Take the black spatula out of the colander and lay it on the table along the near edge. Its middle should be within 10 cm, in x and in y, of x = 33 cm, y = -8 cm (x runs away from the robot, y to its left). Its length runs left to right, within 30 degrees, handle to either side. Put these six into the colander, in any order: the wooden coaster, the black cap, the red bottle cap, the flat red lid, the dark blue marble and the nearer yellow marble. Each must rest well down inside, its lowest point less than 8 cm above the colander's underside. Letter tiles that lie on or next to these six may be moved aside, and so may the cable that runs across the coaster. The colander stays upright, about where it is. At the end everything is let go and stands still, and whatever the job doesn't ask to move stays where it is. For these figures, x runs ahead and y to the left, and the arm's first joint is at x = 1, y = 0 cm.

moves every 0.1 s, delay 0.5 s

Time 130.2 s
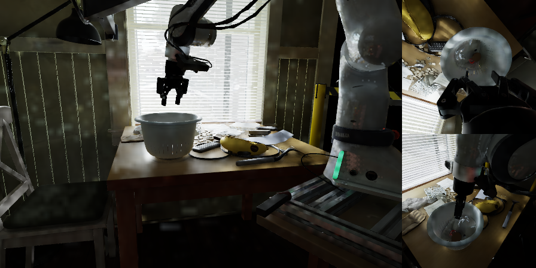C513 R467526504485598510434498425070e564411437

R500501507502502498500
R500501507502502498500
R499501506502502498500
R498501505
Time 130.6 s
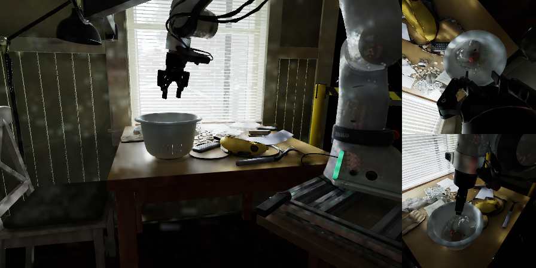C513 R468522503485598510434498425070e567409435

R496501504
R496501503
R496501503
R498502502
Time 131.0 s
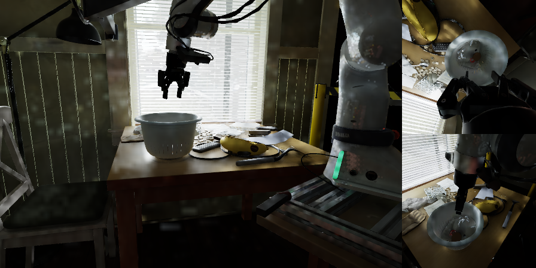C513 R469522504486598512433500426070e567409435

R499501501
hold
hold
hold
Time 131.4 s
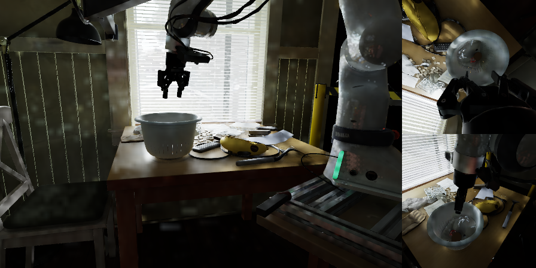C513 R468522504487598512433501426070e567409436

hold
hold
hold
hold
